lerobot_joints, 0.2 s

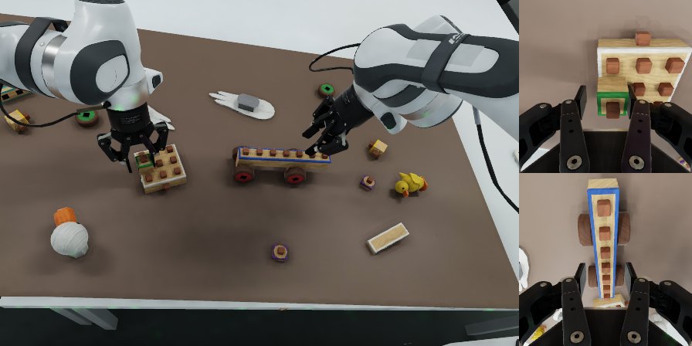R joints 4 -6 8 -135 35 128 80, 468 -210 123, -4 43 -90, -100 -2 4, 47. L joints -12 6 -18 -128 -10 123 -43, 423 160 50, -24 -9 -96, 37 -93 0, 48. Camera 8 11 714, 52 -15 -84, -2 -99 16
{"right_j1.pos": 3.7, "right_j2.pos": -5.8, "right_j3.pos": 8.4, "right_j4.pos": -134.8, "right_j5.pos": 34.9, "right_j6.pos": 127.9, "right_j7.pos": 79.9, "right_grip.pos": 54, "left_j1.pos": -12.2, "left_j2.pos": 6.3, "left_j3.pos": -18.2, "left_j4.pos": -127.6, "left_j5.pos": -10.0, "left_j6.pos": 123.2, "left_j7.pos": -42.6, "left_grip.pos": 54}

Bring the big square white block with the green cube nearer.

{"right_j1.pos": 3.7, "right_j2.pos": -5.8, "right_j3.pos": 8.4, "right_j4.pos": -134.8, "right_j5.pos": 34.9, "right_j6.pos": 127.9, "right_j7.pos": 79.9, "right_grip.pos": 54, "left_j1.pos": -12.0, "left_j2.pos": 5.5, "left_j3.pos": -18.2, "left_j4.pos": -126.8, "left_j5.pos": -10.3, "left_j6.pos": 121.8, "left_j7.pos": -42.3, "left_grip.pos": 54}
